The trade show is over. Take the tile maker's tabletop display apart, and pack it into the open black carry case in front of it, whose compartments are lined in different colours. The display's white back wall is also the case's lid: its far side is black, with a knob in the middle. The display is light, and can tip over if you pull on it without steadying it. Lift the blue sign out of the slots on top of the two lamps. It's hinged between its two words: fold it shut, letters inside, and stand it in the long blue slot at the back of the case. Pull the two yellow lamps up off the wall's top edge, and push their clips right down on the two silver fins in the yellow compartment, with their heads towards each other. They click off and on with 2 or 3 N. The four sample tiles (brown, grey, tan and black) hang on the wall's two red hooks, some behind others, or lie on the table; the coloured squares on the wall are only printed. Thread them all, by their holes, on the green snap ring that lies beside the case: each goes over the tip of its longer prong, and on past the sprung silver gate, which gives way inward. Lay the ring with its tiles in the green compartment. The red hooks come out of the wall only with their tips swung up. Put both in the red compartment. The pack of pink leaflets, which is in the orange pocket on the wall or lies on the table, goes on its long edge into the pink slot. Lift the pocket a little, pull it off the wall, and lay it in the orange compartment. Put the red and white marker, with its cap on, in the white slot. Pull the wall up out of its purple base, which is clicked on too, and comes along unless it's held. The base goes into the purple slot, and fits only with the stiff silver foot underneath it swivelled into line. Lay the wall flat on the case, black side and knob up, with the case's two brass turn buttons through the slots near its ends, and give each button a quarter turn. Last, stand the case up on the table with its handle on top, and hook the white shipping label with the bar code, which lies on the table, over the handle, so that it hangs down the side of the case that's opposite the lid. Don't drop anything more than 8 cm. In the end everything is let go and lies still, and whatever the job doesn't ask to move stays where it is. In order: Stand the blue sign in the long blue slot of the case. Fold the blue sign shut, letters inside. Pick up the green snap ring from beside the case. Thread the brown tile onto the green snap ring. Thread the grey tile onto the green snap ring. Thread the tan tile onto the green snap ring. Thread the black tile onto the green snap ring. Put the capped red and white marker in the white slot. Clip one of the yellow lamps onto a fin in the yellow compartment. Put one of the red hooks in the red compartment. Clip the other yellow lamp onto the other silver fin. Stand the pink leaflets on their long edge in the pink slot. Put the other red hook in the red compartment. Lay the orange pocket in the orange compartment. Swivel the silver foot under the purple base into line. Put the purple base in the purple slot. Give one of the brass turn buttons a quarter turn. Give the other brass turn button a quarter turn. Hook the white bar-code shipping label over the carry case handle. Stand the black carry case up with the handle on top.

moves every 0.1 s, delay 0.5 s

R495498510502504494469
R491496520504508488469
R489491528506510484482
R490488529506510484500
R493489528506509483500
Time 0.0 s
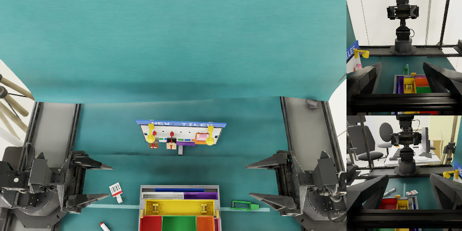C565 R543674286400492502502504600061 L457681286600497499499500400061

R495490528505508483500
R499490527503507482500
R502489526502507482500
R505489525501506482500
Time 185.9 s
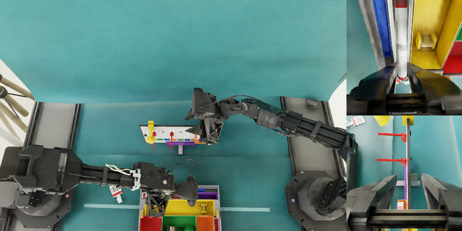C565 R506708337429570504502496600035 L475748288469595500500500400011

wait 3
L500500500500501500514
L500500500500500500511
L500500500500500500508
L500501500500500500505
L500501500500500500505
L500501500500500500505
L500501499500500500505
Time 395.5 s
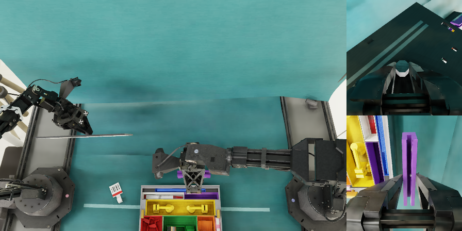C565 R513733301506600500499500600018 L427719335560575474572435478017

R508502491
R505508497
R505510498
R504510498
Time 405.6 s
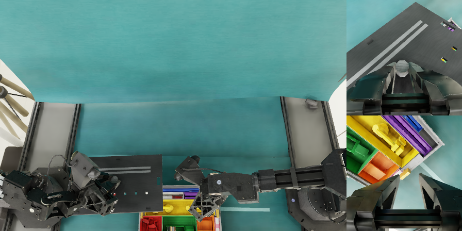C565 R525729281506600497574497567027 L458704291557567548574485434017

R503496496501512502500 L509531490510503499490
R503497496501510502500 L508526492508503500490
R502497497501508501500 L507521493507503500490
R501498497501506501500 L506516494506503499490
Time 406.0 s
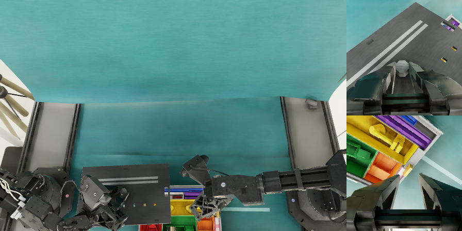C565 R527728280505600497584497554027 L463715286557560556573493432017

R501497499501503501500 L504508496504503499490
R503497497501509501500 L503502498503503499490
R505496495501516501500 L502499499502502499490
R505496493501519502500 L501499499502502499490
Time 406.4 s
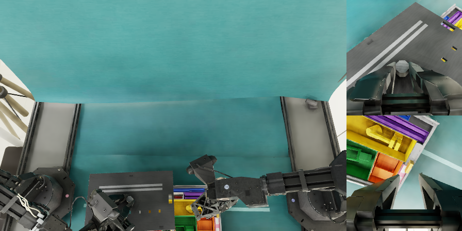C565 R528728278504600497591498542027 L465726283557557560573499432017

R505497493501518502500 L501499500502502498490
R504497495501513501500 L501499500502502498490
R504497496501513501500 L501499499
R505497495502515501500
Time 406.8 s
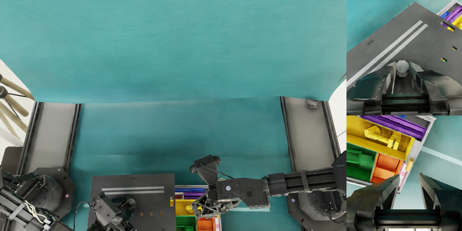C565 R529728277503600497595498530027 L466728282557556560572500431017

R505498496502513501500
R503498498501506501500
hold
hold
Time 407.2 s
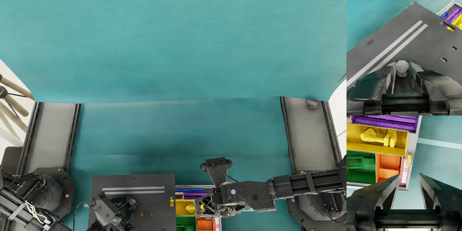C565 R530727275502600498599499511027 L466728282559554560571500430017

hold
hold
L515501497
L530504494
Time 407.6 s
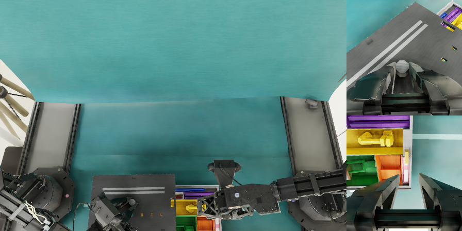C565 R532726274501600498600499500027 L466728282559554560571500430017

L530502494
L534501495
L539501493
L533500495
L534500495
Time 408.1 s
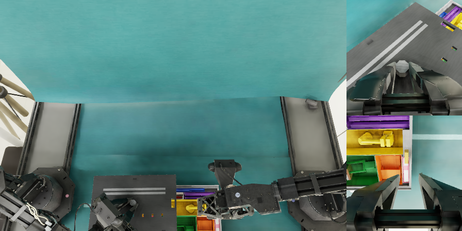C565 R532726274501600499600499500027 L469729280559554560571501429017

L539500493500501499490
L534499494
L532499496
L531498495
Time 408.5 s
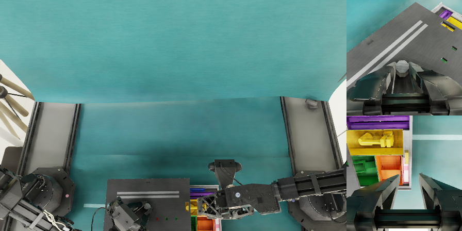C565 R532726274501600499600499500027 L480731278559554560571502429017

L531497496
L525497497
L521498498
L517499498
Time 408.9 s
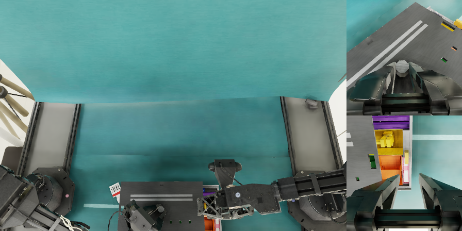C565 R532726274500600499600499500027 L490733276559553560570503429017

L516498498
L514497498
L513496499
L511494500
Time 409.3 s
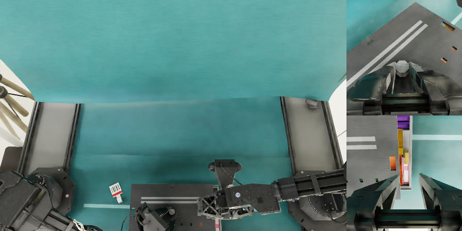C565 R532726274500600499600499500027 L498734275559553560570503429017

L509496501
L507498502
L506498502
L505496502
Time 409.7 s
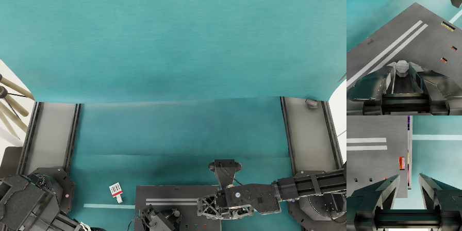C565 R532726274500600499600499500027 L501736274559553560570503429017

L505494502
L505493502
L504494502
L504494502
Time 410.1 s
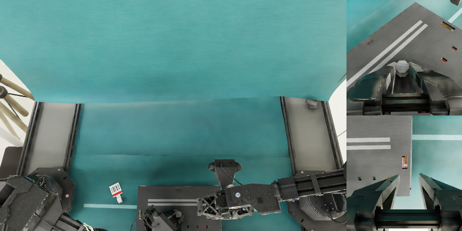C565 R532726274500600499600499500027 L502738274559553560570504428017

L504494502
L504493501
L504493500
L503494499
L501495499
L501496499
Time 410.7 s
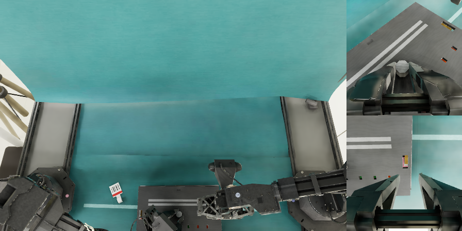C565 R532726274500600499600500500027 L502738274559553560570503428017

L500497500
L500497500
hold
hold
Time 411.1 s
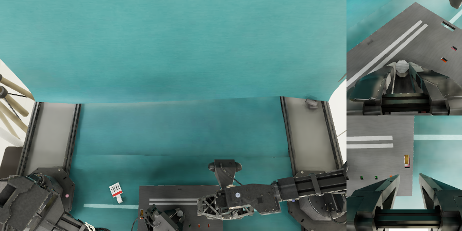C565 R532726274500600499600500500027 L503737274560553560570502429017

hold
hold
hold
L499501502
L498502504
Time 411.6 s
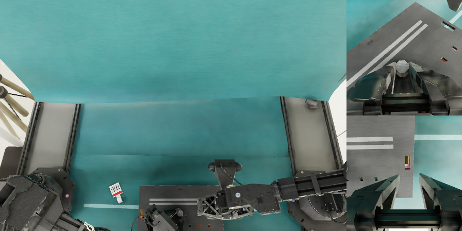C565 R532726274500600499600500500027 L503736274560553560570501429017

L498501504
L498502503
L498503502
L497504502
L497504502
L497504502
L498503501
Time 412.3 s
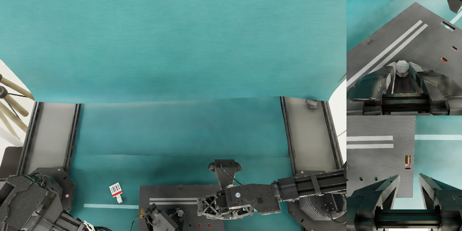C565 R532726274500600499600500500027 L503736275560553560570501429017

L498503501
L498503501
L498503501
L498503501
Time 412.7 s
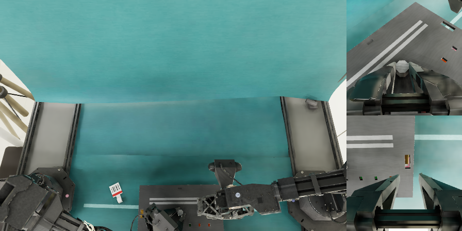C565 R532726274500600499600500500027 L503736275560553560570500429017

L499502501
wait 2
L499502500501500499490
L499502500
L499502500
L499502499
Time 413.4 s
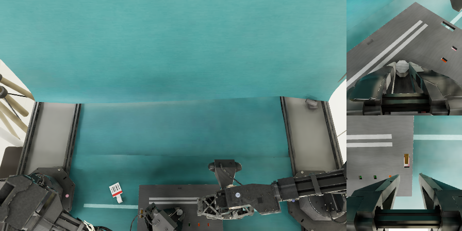C565 R532726274500600499600500500027 L503737275560553560570501429017

L499503499
L499505499
L499507500
L499509499
L499509499
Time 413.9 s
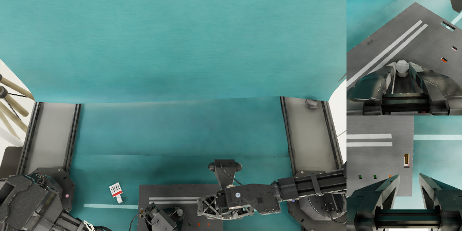C565 R532726274500600499600500500027 L503737275561552560570500429017

L499509499
L499508499
L499507499
L499506499
L499506499
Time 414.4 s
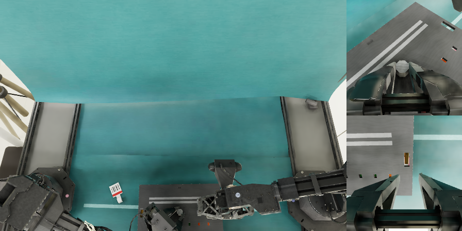C565 R532726274500600499600500500027 L503738275561552560571500429017

L499506499
L499506499
L499505499
L499504500
L500500500500500500490
hold
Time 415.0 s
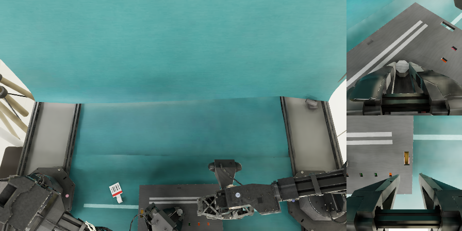C565 R532726274500600499600500500027 L503739275561552560570500429017

hold
hold
L500497500
L499493500
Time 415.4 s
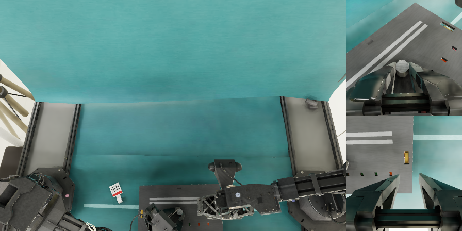C565 R532726274500600499600500500027 L503739275561552560570500429017

L500489500
L500486500
L500486500
L501487500
L502488500
L502488500
L502488500
L502491499
L502494499
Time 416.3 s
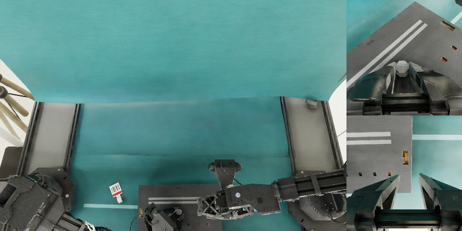C565 R532726274500600499600500500027 L502739275560552560570502429017

L501496499
L501498499
L501498499
hold
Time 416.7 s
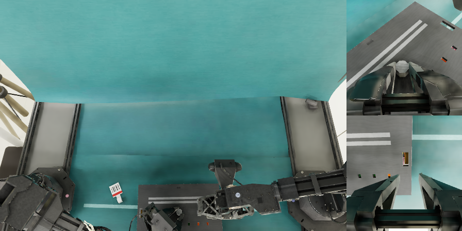C565 R532726274500600499600500500027 L502736275560552560570501429017

hold
hold
hold
hold
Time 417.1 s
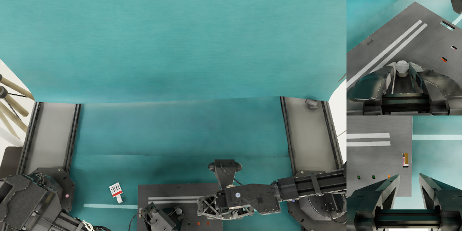C565 R532726274500600499600500500027 L502736275561552560571500429017

L501502499500501501490
L501504498
L501504499
L500504500
L500504499
L500505499
L500505500
L499505499
L499505500
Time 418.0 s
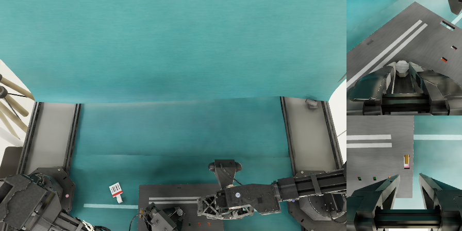C565 R532726274500600499600500500027 L503736275561552560570500428017

L500505500
L500505500
L499505500
L499504500
L499503500
L499502500
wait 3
L499502500
L499503500501501501490
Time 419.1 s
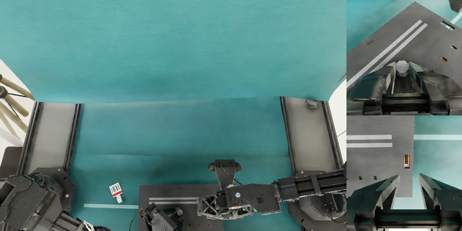C565 R532726274500600499600500500027 L503737275561552560570501428017

L499502500
L498502500
L499502500
L499504501
L499506501
L499505501
L499505501
